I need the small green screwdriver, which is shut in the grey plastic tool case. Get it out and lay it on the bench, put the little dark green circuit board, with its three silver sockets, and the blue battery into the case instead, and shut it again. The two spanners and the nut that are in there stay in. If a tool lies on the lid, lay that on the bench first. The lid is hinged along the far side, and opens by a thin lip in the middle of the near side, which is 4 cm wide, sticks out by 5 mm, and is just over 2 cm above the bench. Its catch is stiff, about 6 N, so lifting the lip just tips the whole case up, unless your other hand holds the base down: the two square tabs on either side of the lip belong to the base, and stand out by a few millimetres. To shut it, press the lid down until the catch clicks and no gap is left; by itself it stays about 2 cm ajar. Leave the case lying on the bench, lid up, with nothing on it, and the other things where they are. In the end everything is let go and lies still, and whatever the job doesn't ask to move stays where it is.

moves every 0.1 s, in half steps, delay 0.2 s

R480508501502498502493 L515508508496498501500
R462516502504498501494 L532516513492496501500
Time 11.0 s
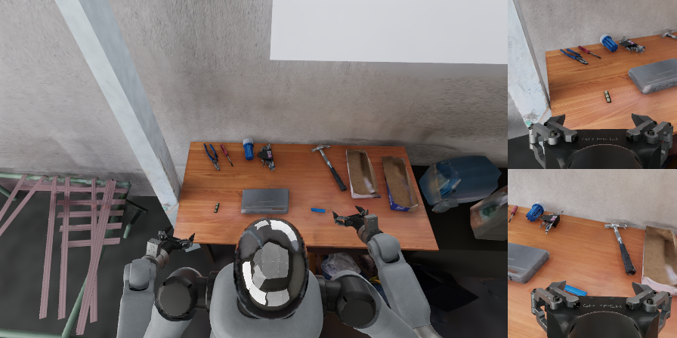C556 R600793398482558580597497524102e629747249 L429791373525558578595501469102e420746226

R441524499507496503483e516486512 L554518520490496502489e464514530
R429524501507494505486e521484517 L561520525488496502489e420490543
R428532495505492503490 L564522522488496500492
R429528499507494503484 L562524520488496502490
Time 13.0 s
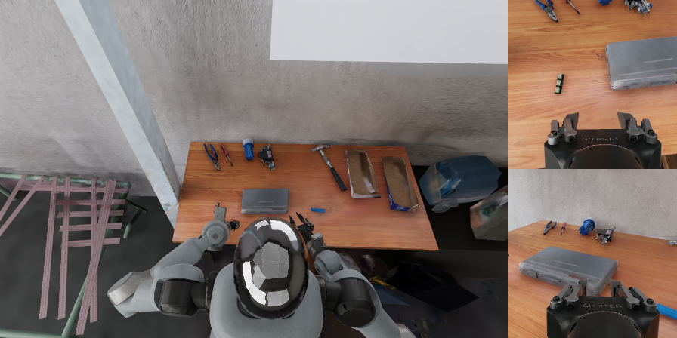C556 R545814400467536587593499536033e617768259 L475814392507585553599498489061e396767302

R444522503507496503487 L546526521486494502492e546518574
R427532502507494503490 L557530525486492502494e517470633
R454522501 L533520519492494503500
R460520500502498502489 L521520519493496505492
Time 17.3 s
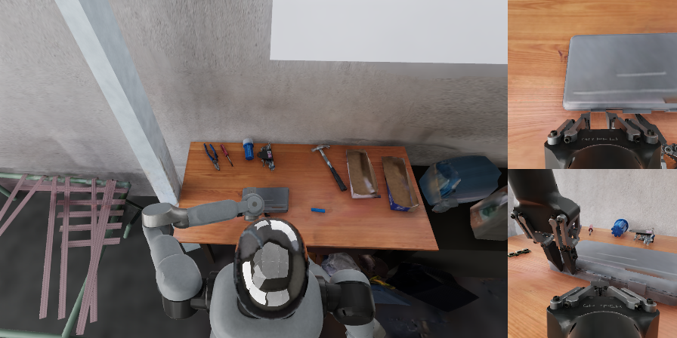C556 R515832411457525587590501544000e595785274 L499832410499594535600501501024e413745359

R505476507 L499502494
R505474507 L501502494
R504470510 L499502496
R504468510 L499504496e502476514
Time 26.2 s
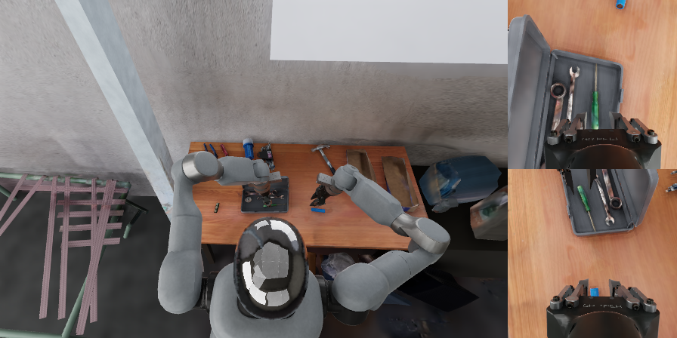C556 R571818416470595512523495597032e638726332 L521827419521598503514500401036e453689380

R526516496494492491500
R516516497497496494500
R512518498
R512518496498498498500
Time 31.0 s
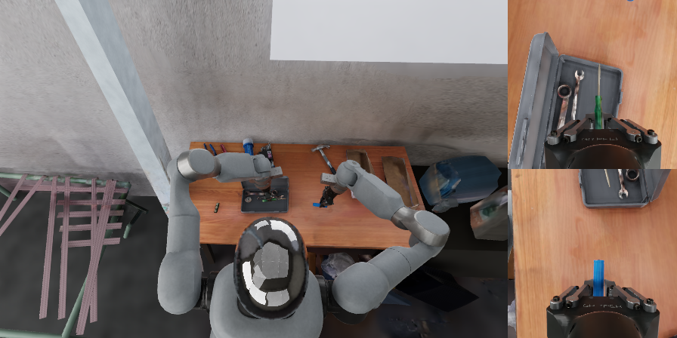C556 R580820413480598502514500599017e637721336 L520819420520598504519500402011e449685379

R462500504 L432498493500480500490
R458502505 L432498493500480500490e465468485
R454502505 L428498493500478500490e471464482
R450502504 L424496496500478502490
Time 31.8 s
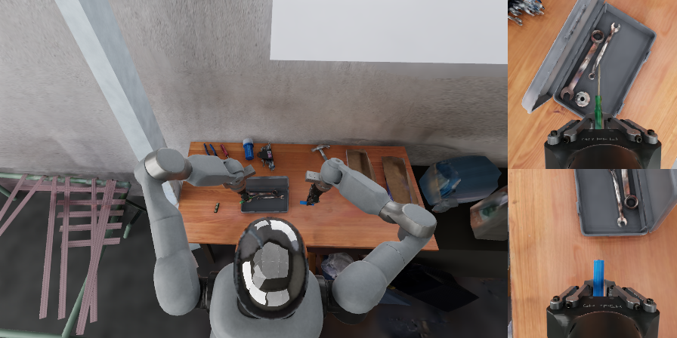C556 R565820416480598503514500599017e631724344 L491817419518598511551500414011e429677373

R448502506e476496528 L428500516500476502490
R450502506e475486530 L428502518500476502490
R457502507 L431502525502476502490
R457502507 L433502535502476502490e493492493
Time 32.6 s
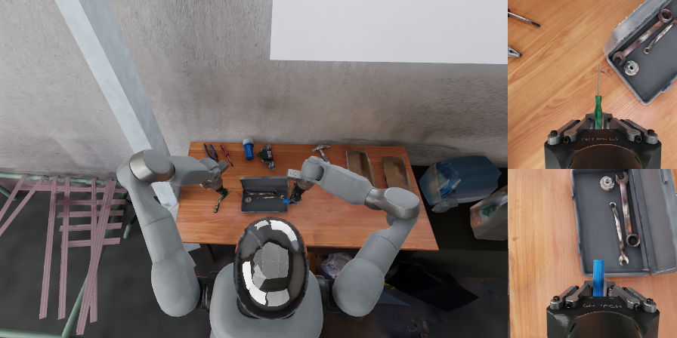C556 R545819418479598502514501599017e621716356 L464818426513598516577500436011e421673368

R461508506e460470531 L435508549500476500490e507508507
R465510508e462476528 L435508549500476502490e514508510
R469512507 L435506551503478504490
R465518508 L444526543502480502490
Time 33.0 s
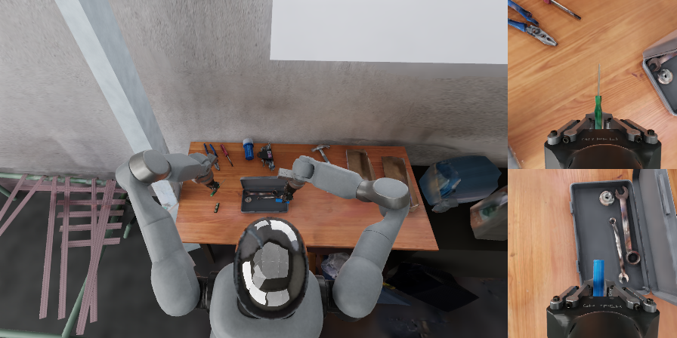C556 R536820419479598502514501599017e613711362 L453819434511598517587499451011e420675369

R461526506 L447546537502482502490
R470522503e463488520 L463540524500488502490e519530519
R486536502e468490517 L482542517e526528520
R505554505 L496556513
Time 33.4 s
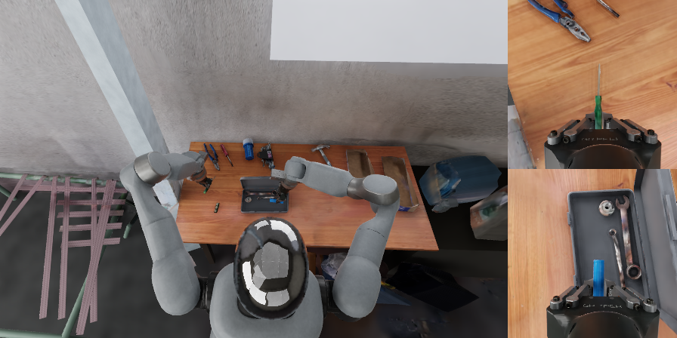C556 R529824420479598502514501599017e607712366 L443825441508598519593500463011e420681371

R504552499 L494554499
R501538496 L496536503
R500518502500500500515e485490508 L502512510502500500517
R500508500500500500515e489486506 L503504506502500500517
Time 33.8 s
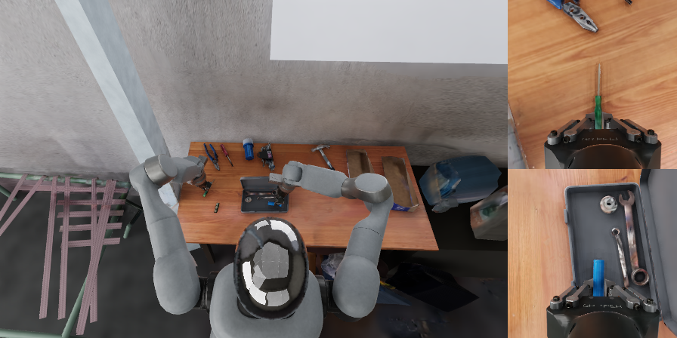C556 R528832420479598502514500599017e603712368 L441834442507598519593500464011e424687374

R505502503502500498513 L503500506502500500513
R502502502502500500505 L503500506
L503500504
hold
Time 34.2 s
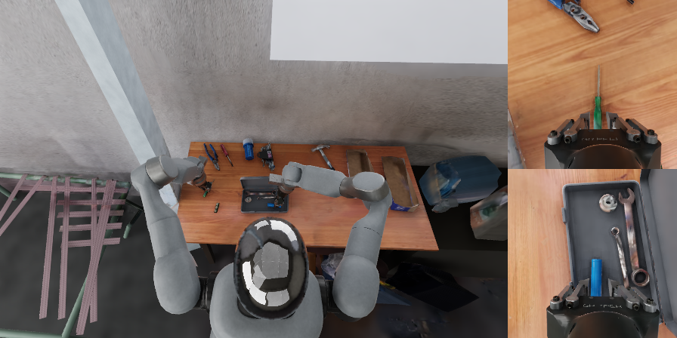C556 R528833421479598503514500599030e601711369 L441835442507598519593500464026e424688374

hold
R500476500 L500474502
R500452500 L500450502
R498434502e502440502 L498436500e504446487
R496434503e496432503 L495440495e506448487
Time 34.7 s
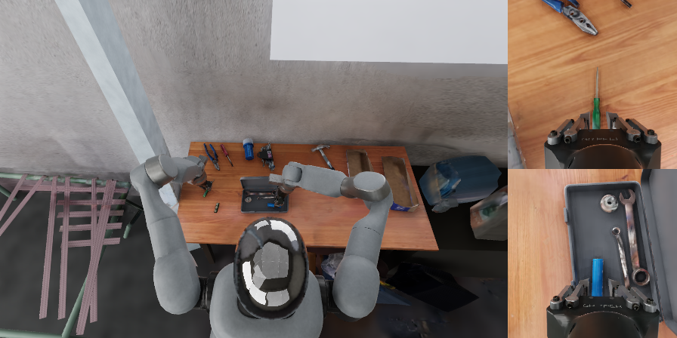C556 R528831420480598503514500599031e602709369 L442832443507598520593500464026e424686374

R503462504 L499466492
R500488500 L499490494
R499500494 L498504490
L497502494
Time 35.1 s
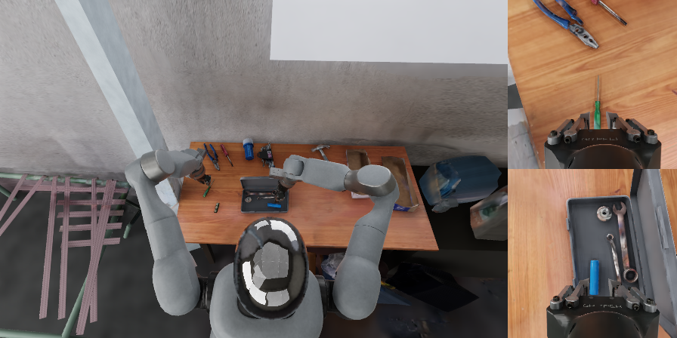C556 R528821421479598504514499599031e602700369 L442822444507598520593501464026e424678372

L499502494
L497502494
L499502496
hold
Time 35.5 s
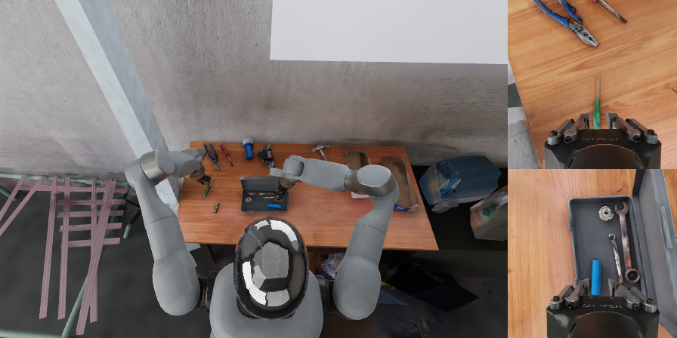C556 R528821421479598503514500599031e602700369 L441822443507598520593501464026e424678372

hold
R520496497 L504500489500498500500
R539490494 L511498478500494500500
R562484492500502500506e527462481 L512496476500494500500
R567482491500500500506e529454479 L511496478500496500500e512482498
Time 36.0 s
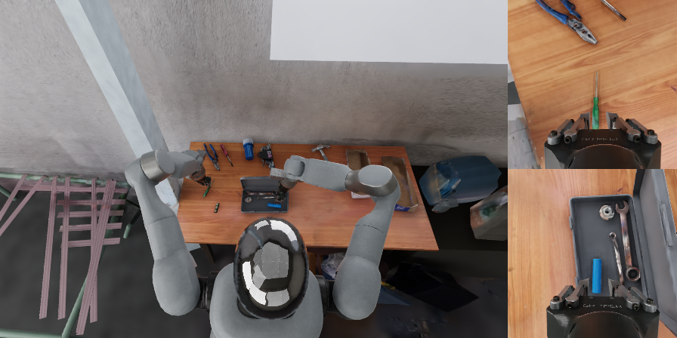C556 R530820420479598503514500599031e604699368 L442823442506598520594501466026e424678371

R562484494 L510496486500496500500e516484499
R561486490500500498505 L511496480500494500505
R565482488 L512496474502492500505
R565482489e528466473 L513498469500494500500
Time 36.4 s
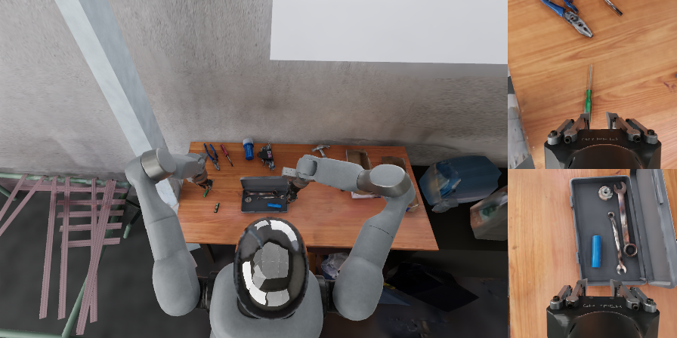C556 R542817418479598503514500599037e610692364 L444822437506598519595500469026e425674371

R565482489500500500505e526464473 L517498469500492500500
R569482489500500500505 L518494471502492500500
R567484491 L520494471500494498500
R559484490500500500505 L522502460500490498505
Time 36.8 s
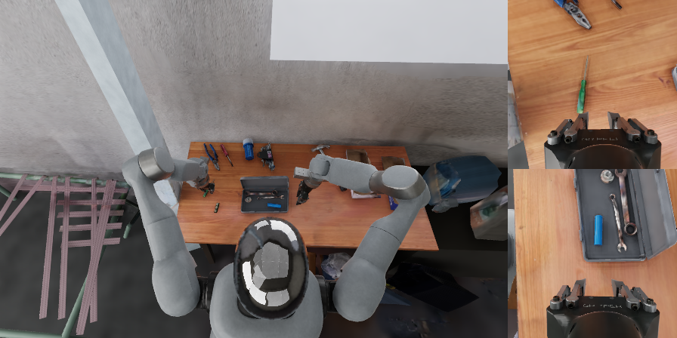C556 R555813416479598503514500599042e616686358 L446822431504598520597501475030e425672369

R551484490 L526506457502488500505
R545488493 L529508453500492500500e470506491
R538490494 L524506462500494500500e462514488
R524494496 L517504477
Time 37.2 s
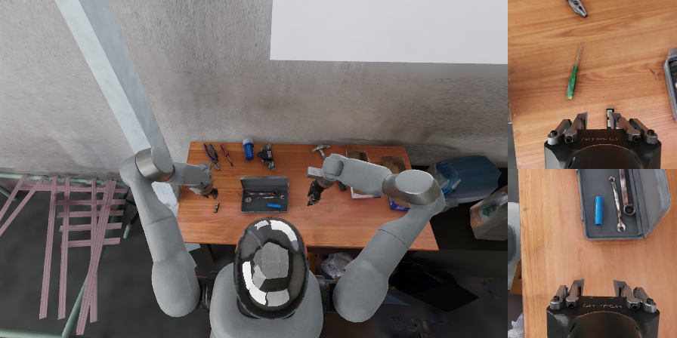C556 R567810414479598503514500599047e622684352 L450822424503598520598501482034e424670368

R518496497 L514510484500498498500
R516496497e499488496 L509514491
R516496497e499486496 L506516489e471526497
R512496500 L505512493500498500500e466528493
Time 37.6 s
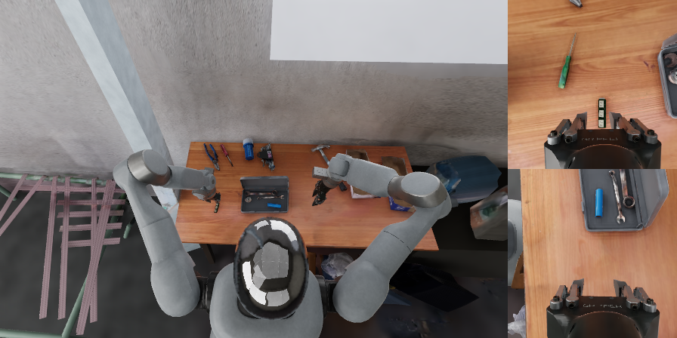C556 R571809413479598503514500599048e625682350 L453824419502598521599501484035e419672367

R510496498 L507510493
R510498498 L509508494
R512498498 L505508495
R510498498 L505508495e477520496
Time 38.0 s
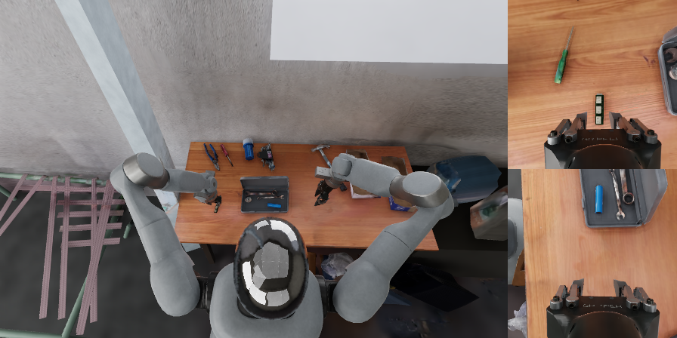C556 R574808413479598503514500599048e625681349 L454826417502598520599501485035e415676367

R508498499 L504506497e472522492
L504502497
hold
hold
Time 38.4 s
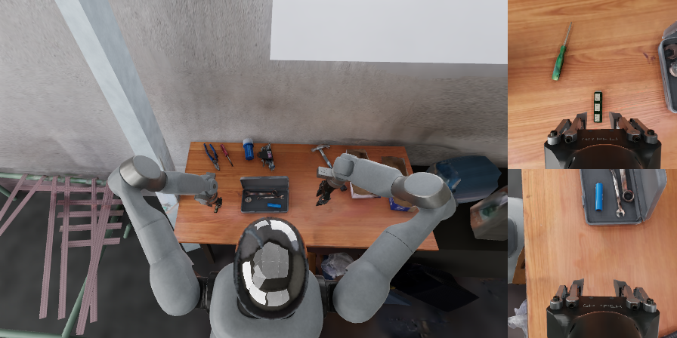C556 R575808413480598503514500599048e626680348 L454828416502598520599501485035e413679366

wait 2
L500520510
L501540516500504500500
L501538516
L500526514e493532505
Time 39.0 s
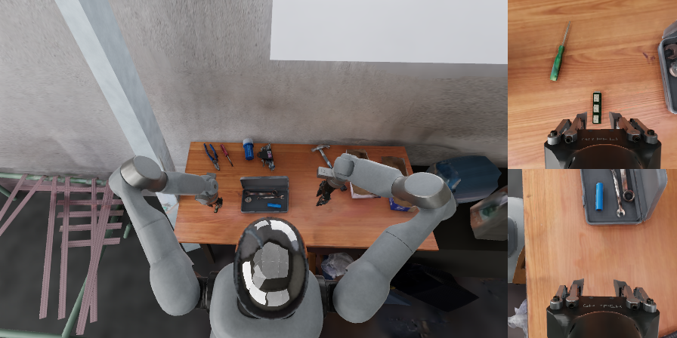C556 R575808413479598503514500599048e626680348 L455830416502598520599501484035e413680367

L502512510502502500465e488522498
L497506505500500500465
L499500506502500500476
L501500504502500498485
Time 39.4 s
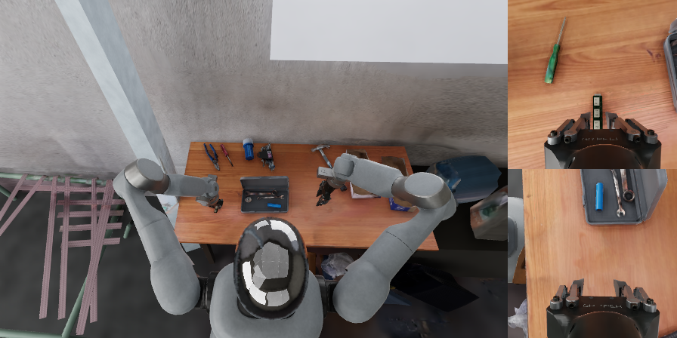C556 R575808413479598503514500599048e626680348 L455835418503598520598501483020e413686368

L500500502500500498485
L500500500500500500485
L500482502
L500466502
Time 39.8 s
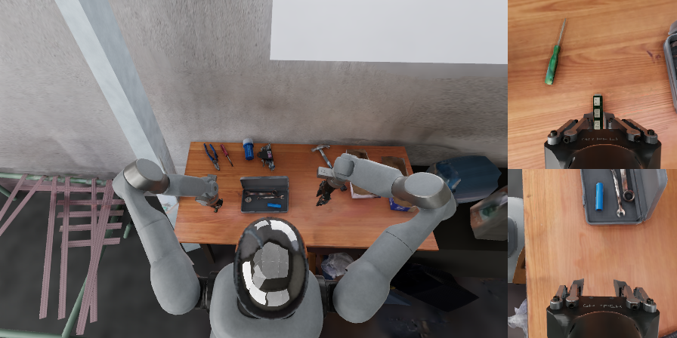C556 R575808413479598503514500599048e626680348 L455835418503598520598500482016e412685368

L500446500
L498440498
L500446498e471476472
L499456496e472486476
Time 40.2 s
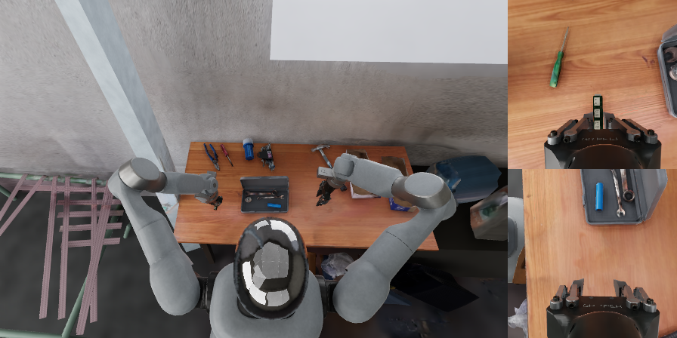C556 R575808413479598503514500599048e626680348 L455827419503598521598501482016e411681366

L504474497
L504488501
hold
hold
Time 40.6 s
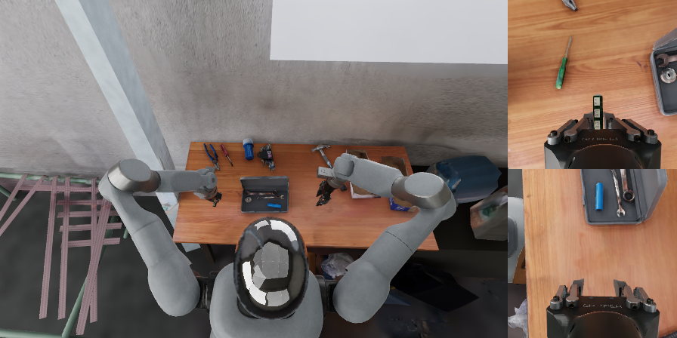C556 R575808413479598503514500599048e626680348 L455820419503598521598501482016e407678362

L518500499500506500490
L536498500500514500490
L563500502500524498490
L571500503500530500490
L553500504500522500490
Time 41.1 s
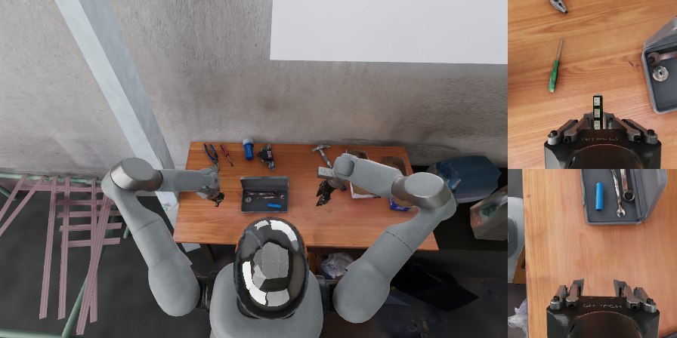C556 R575808413479598503514500599048e626680348 L460820418504598520597501476016e410678364

L554500506500520500490
L561502504500526500490
L561500504500524498490
L556500505500522500490
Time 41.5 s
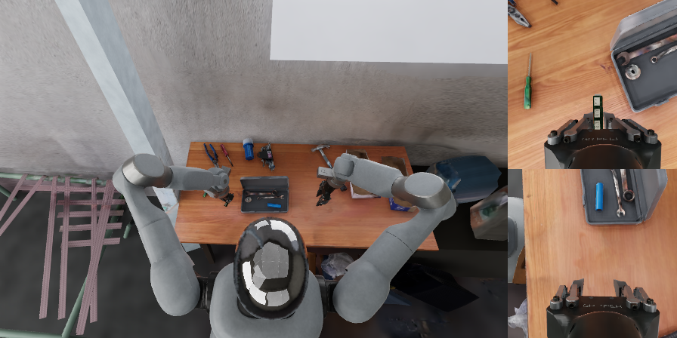C556 R575808413479598503514500599048e626680348 L472820418508598519591501459016e417678368

L564500508500526500490e558494523
L562498506500524500490e558488519
L550500508502522502490
L558500509502526500490
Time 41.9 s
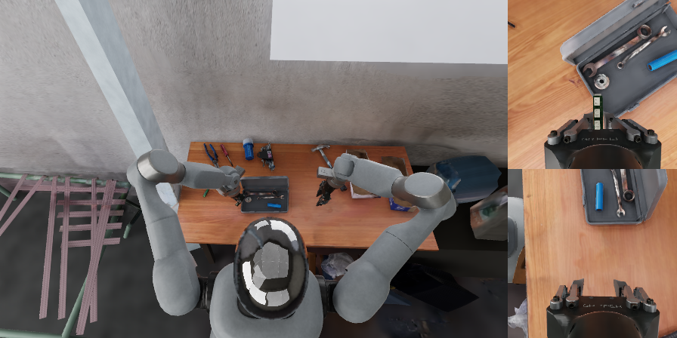C556 R575808413479598503514500599048e626680348 L485820419512598517582500443016e426678372

L557500503500522500490
L554514506500520500490e555508515
L558530507500524500490e560522519
L541528505500518500490
